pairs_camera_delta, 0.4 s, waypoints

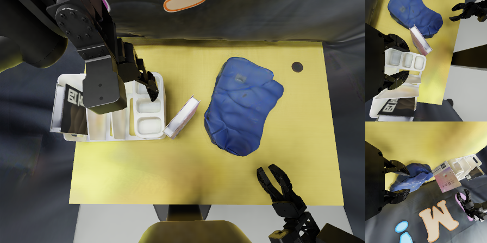R 305 175 561, -41 -86 31, 33 -46 -83, 48. L -121 -60 421, 6 40 92, -97 23 -4, 68. Camera 700, 2 -15 -99

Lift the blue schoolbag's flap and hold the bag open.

R: position x=-2 y=+5 z=+6 rotation rx=+3.2 ry=+3.3 rz=-2.9 grip=-2 | L: position x=+24 y=+7 z=+3 rotation rx=+2.9 ry=+1.0 rz=+10.7 grip=-1
